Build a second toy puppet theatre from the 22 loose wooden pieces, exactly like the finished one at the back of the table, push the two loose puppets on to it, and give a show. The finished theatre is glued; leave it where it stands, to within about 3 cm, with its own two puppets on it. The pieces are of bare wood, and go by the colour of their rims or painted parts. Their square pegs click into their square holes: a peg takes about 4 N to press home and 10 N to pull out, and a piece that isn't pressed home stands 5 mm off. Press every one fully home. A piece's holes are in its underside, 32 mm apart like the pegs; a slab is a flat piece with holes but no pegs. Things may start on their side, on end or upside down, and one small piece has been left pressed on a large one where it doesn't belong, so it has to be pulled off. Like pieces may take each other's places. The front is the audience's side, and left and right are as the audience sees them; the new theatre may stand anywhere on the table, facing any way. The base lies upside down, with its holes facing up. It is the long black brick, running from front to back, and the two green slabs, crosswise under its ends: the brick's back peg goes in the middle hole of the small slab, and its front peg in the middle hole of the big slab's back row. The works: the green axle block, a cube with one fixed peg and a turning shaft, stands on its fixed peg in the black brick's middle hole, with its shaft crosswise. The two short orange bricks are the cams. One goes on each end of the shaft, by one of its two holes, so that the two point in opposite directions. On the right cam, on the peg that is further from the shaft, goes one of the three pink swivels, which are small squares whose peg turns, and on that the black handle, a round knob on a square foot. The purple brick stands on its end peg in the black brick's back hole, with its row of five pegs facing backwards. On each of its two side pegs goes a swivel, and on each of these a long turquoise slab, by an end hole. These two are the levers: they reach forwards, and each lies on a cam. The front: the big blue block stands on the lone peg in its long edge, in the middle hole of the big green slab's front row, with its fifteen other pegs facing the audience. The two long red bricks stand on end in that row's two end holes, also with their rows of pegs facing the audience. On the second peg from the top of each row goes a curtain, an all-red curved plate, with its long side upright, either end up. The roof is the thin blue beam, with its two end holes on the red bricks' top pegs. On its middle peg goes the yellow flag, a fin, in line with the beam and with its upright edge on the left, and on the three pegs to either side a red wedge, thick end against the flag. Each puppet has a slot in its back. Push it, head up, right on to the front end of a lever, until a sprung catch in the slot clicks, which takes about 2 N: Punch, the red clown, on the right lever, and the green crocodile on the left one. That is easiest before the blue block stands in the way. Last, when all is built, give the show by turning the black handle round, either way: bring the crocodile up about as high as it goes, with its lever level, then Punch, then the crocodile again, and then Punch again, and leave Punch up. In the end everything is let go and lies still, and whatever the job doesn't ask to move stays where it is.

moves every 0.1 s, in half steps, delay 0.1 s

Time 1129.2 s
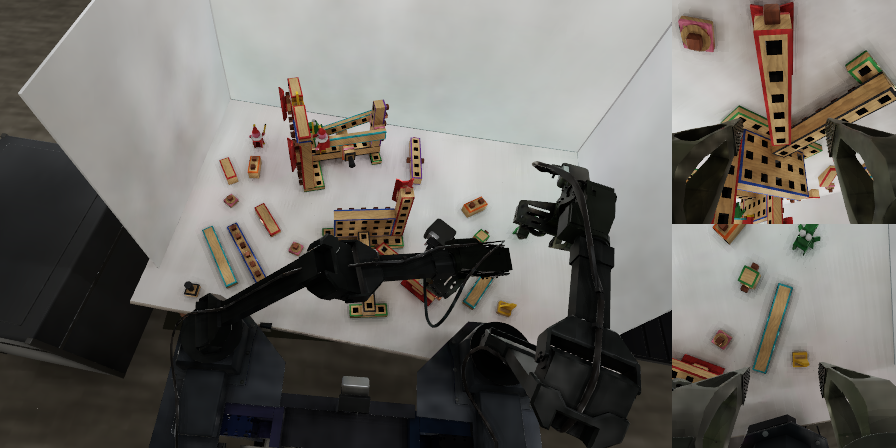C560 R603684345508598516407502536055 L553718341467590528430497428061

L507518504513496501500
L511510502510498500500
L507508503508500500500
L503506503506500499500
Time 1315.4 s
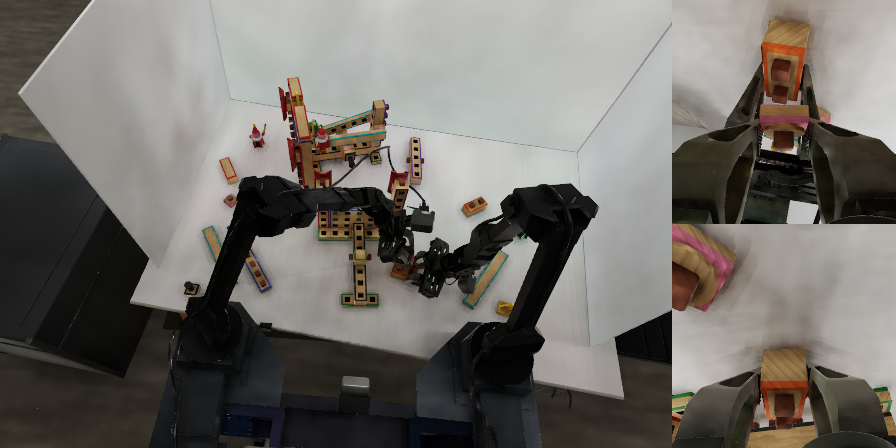C560 R547746353450585516532502595031 L548731355550580466530520593031

R499500486 L505494503
R499500486 L505492503
R499500488 L503494503
R499500486 L503494503
R499500488 L503492505
R499500486 L505494503
R499500488 L505494503
R499500488 L505494503
R498500484 L502496501
R499500486 L505494503
R499500486 L503494503
R499500488 L503494503
R499500488 L503494503
R499502486 L503492503
R499500488 L502494501
R499500486 L501496504
R499500488 L503496503
R501502485 L503494503
R499500488 L503494505
R499500488 L503494503
R499500486 L503492503
R499500488 L503494503
R499500488 L503494503
R499500486 L502496501500498500490
R499500486 L500500498
R499500486 L497504497
R499500486 L493506497499498502490
R499500486 L491510496
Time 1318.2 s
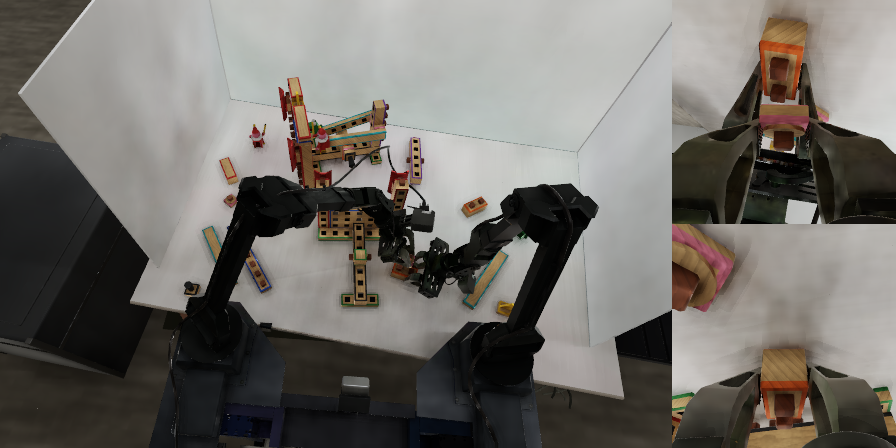C560 R547746353450585516533502595031 L548731356550580467530520593031

R499500488 L490512494
R499500486 L490510494
R499500488 L490514494499496504490
R501500485 L488514494
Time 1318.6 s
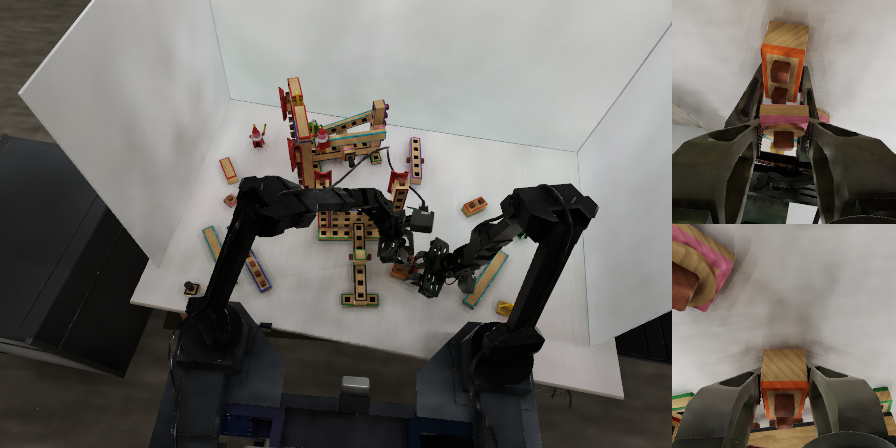C560 R547746353450585516533502595031 L548731355550580467530520593031

R499500488 L488514493
R499500488 L488514493497498503490
R499500488 L492514494
R499500486 L492514494
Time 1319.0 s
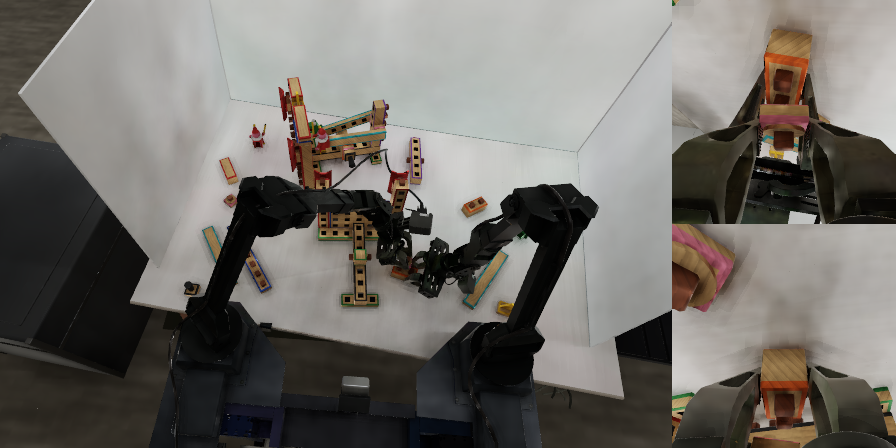C560 R547746353450585516533502595031 L547733355550580467528521594031

R499502486 L493514497
R499500486 L493516497
R499500486 L493516497
R499500488 L491514498
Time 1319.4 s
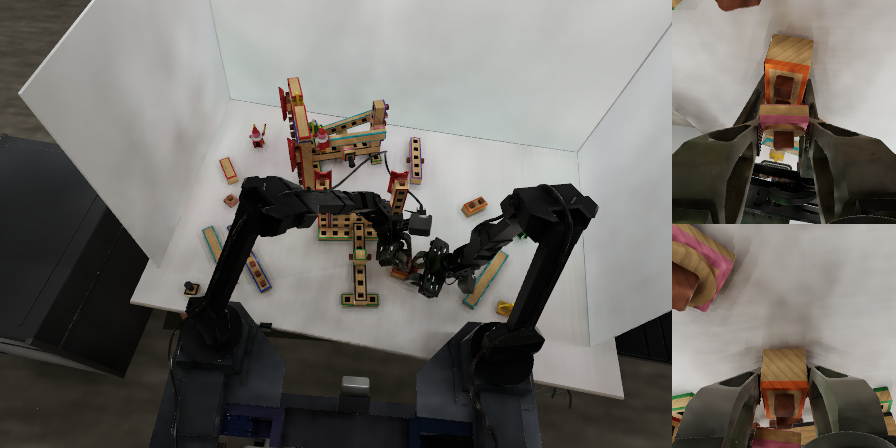C560 R547746353450585516533502595031 L547734355550580467528521594031

R497500488 L493514496
R501502485 L493514497
R498502484 L493512497
R499500488 L493512497
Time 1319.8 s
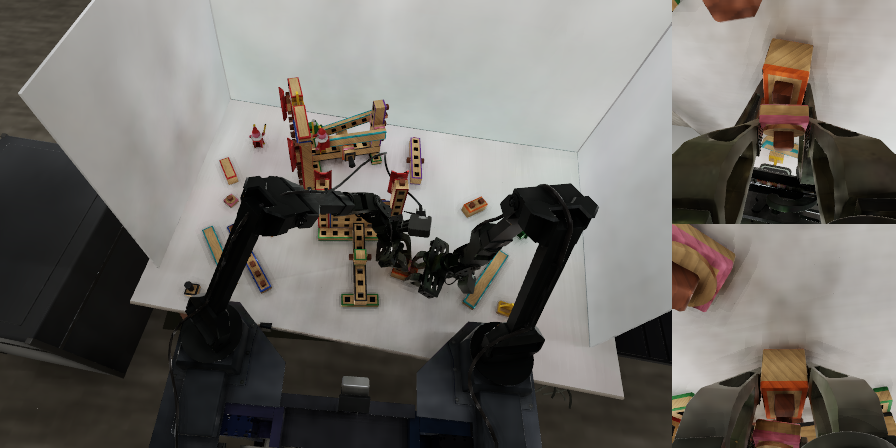C560 R547746353450585516533502595031 L547735355550580467528521594031

R499500486 L493514497
R499500486 L493514496
R499500486 L493516496
R499500486 L493514496
